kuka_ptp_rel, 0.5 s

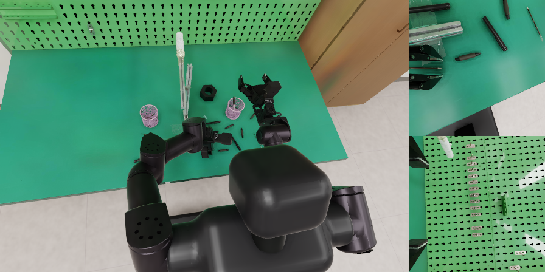R joints -12 -3 1 -86 -9 5 2, 662 -228 325, 100 8 4, 8 -99 -9, 112. L joints -55 9 -98 -57 14 21 -46, 421 -41 24, -10 -33 -94, -95 30 -1, 23. Camera 7 184 1154, 40 -17 -90, -15 -98 11

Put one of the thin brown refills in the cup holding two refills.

L: PTP_REL {A1 0.88, A2 -1.33, A3 -0.10, A4 3.10, A5 -0.36, A6 -1.59, A7 0.07}
L: GRIP(0.0)
